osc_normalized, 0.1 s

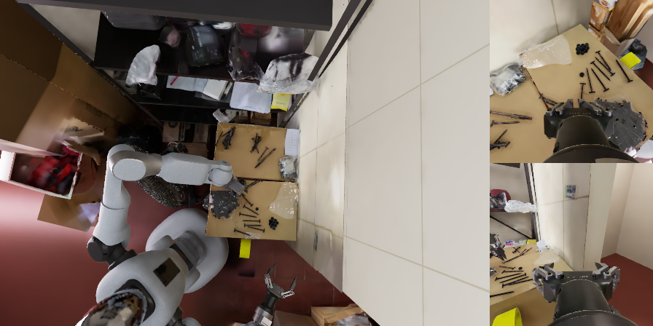R 420 -342 179, 92 27 -29, 28 -96 0, 102. L 503 24 88, 9 -45 -89, -98 -20 0, 13. Camera 497 26 1415, 8 9 -99, 75 -66 0

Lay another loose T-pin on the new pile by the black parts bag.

[0.000, 0.000, 0.000, 0.000, 0.000, 0.000, -1.00, -0.010, -0.008, -0.014, -0.003, -0.006, -0.026, 0.74]
